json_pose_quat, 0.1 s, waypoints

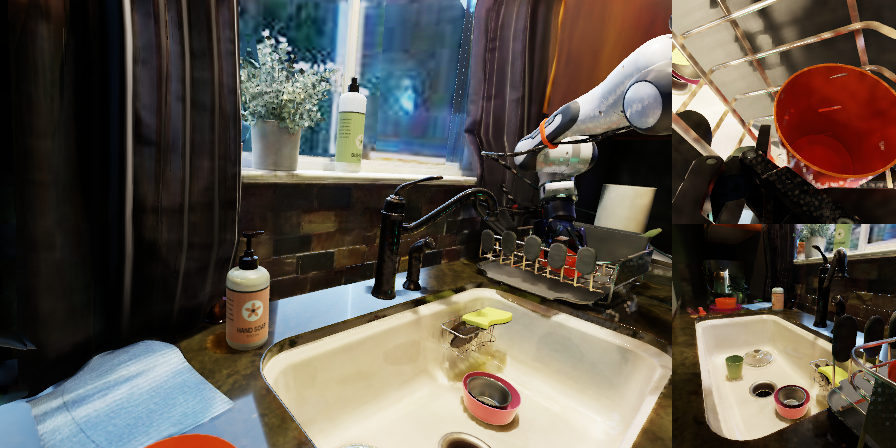R 486 -358 83, -36 31 -88, -40 -90 -15, 83. Camera 122 614 310, 82 -54 -20, -54 -84 7
{"arm": {"position": [0.486, -0.358, 0.083], "rotation": [0.121, -0.952, 0.185, 0.212], "gripper": 0.083}}

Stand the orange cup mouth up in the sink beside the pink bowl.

{"arm": {"rotation": [0.123, -0.952, 0.182, 0.211], "gripper": 0.079}}
